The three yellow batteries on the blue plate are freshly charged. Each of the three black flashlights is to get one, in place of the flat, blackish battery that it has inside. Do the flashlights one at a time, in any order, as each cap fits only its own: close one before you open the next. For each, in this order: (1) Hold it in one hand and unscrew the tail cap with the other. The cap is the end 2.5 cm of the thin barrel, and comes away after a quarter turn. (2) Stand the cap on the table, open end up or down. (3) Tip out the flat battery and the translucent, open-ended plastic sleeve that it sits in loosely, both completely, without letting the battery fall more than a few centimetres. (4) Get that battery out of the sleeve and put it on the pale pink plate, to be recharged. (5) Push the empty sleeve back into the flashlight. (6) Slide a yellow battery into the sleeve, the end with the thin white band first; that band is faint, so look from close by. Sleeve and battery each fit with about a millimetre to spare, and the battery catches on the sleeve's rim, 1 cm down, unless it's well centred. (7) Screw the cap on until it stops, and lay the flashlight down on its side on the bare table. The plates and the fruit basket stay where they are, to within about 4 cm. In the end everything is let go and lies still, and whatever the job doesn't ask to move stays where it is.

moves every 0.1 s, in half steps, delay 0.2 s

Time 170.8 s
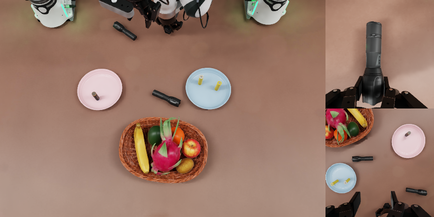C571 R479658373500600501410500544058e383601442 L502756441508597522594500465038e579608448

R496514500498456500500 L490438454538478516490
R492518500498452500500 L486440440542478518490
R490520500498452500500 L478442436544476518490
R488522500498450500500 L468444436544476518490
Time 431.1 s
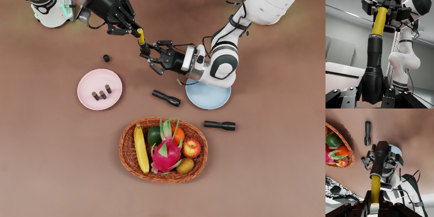C571 R478672374568570479530500596018e346595456 L477702377407470522528480594038e595624408

R500518492
R500518494
R502516494
R502514494
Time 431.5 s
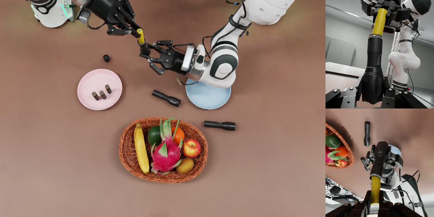C571 R477672374568570479529499596018e346595456 L477702377407470522528480594038e595624408

R504510496
R504510498
R506508500
R506508500
R506506502
R506506502
R508506504
R506506504
R506508504
R506510504
R506512504
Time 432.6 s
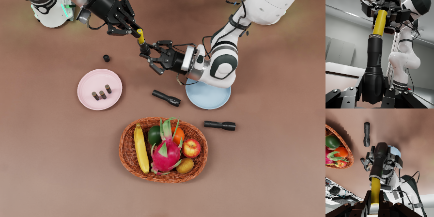C571 R477673375568570480529499596018e346595456 L477702377407470522528481594038e595624408

R508510504
R508506504
R508504506
R508502506
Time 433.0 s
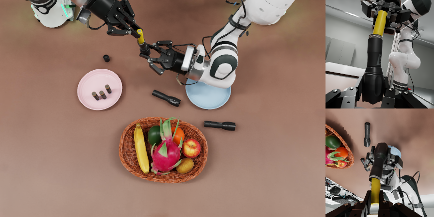C571 R477673375568570479529500596018e346595456 L477702377407470522528481594038e595624408

R508506504502500500490
R508508502506500500490
R508510500510500500490
R508512500512500500490
R510514498514498500490
R512514498514498500490 L504498498
R512514496514496500490 L504496498
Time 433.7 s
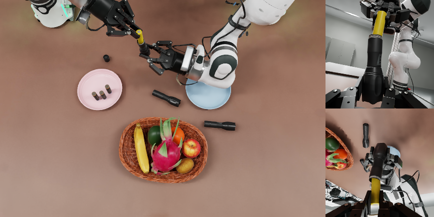C571 R477674374568570481530496595018e346595455 L476702377407470522528480594038e594624407

R514516496514496502490 L504496498
R514514498512498502490 L502496498
R516514498508498504490 L502496500
R518512500 L502496500
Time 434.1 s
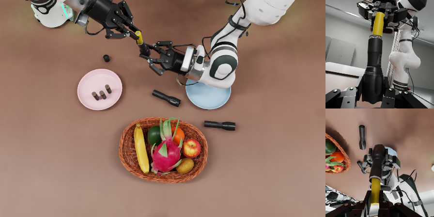C571 R476674374569571486530490595018e346595454 L476703377407470522528480594038e594624407

R518514500 L502496500
R518512500 L502496500
R518512502 L502496502
R518510502 L502496502
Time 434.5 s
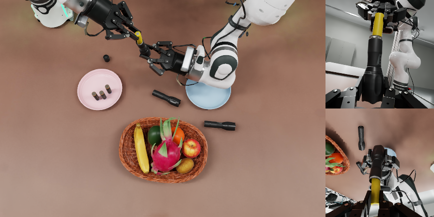C571 R476674373569571487530489595018e346595454 L477703377407470522528481594038e594624407

R516506502 L502496502
R512502502 L500496504
R510502506 L496494506
R506500506 L496494508
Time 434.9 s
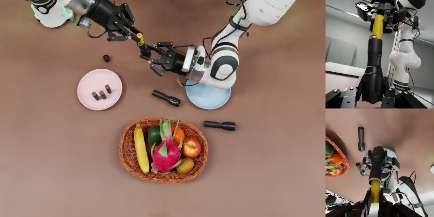C571 R477676373568572488529489595018e348595453 L477703376407470521528481594038e595624407

R504500506 L494494506
R504500506 L494494506
R502498506 L494496504
R502498504 L496498502
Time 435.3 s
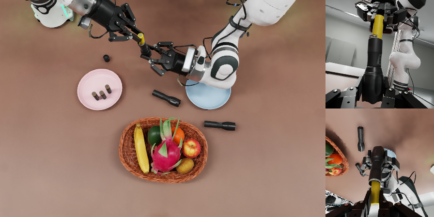C571 R478676373568572488529488595018e349595453 L477703376407470521528480594038e595624407

hold
L500504498
L500506496
L500506496
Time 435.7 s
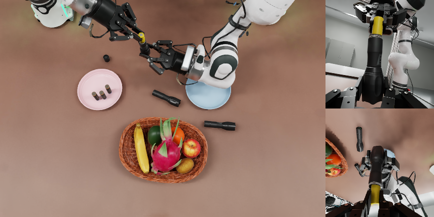C571 R478676374568572489529488595018e349595453 L477701377407469522529481594038e595624408

L500506496
L500506496
L502506496
L502506496
L502506498
R498500496504500498490 L502504498
R498502496508500498490 L502504498
R498504494512500498490 L502504498
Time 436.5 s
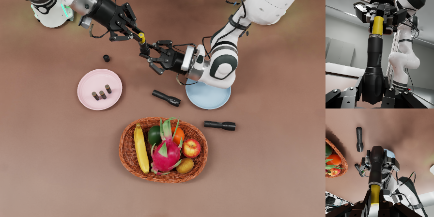C571 R478676374568572489529487595018e349595453 L477702377407470522528481594038e595624408

R498504492514498498490
R500506494510496500490
R502508496506494500490
R502512498
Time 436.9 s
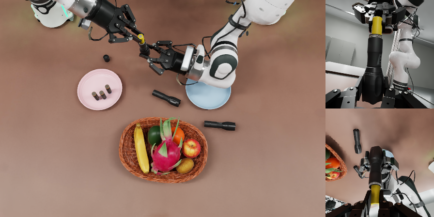C571 R478677373569572491531482593018e350595453 L476702377407471522528480594038e595624408

R500514500
R500514502
R498512502
R498510500 L498496500
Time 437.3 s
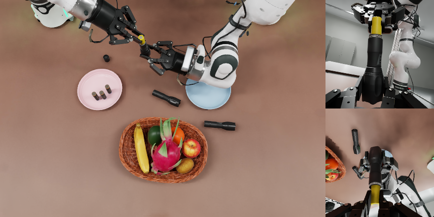C571 R478678373569572493531480593018e351595452 L477703377407471522528480594038e595624408

R498510500 L498496500
R498510500 L498496500
R498510500 L498496500
R498510500 L498496500
R498508500 L498496500
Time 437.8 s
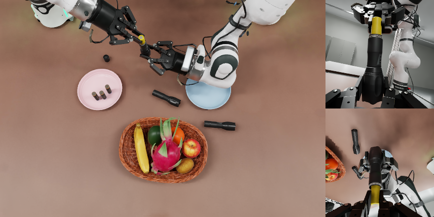C571 R478678373569572493530480593018e351595452 L477703377407471522528480594038e595624408

R498506500 L498496500
R496502498
R496502498
hold
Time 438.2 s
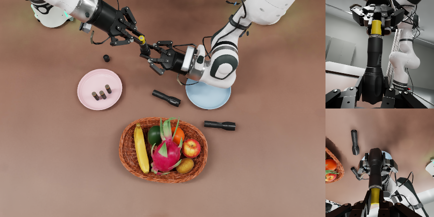C571 R478679373569572495529480594018e351595451 L477702377407471522528480594038e595624408

hold
hold
hold
hold
hold
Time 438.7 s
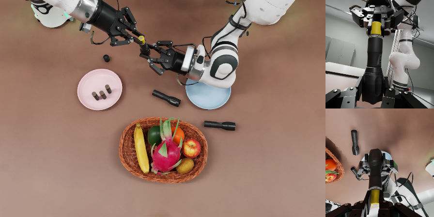C571 R478679373569572495529480594018e351595451 L477702377407470522528480594038e595624408

R498500498500502500524
R498500498500502500524
R498500498500502500524
R498498494498502500514 L500504502
R498496492 L502506504
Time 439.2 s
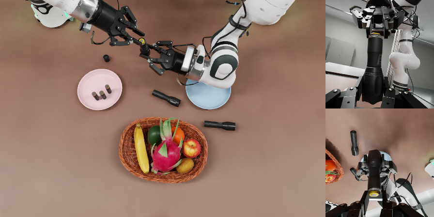C571 R478679374569573496528479594034e351595451 L477702377407470522528481594038e595624408

R498496492 L502506504
R498496492 L502506504
R498496492 L500504504
R498496494 L500502504
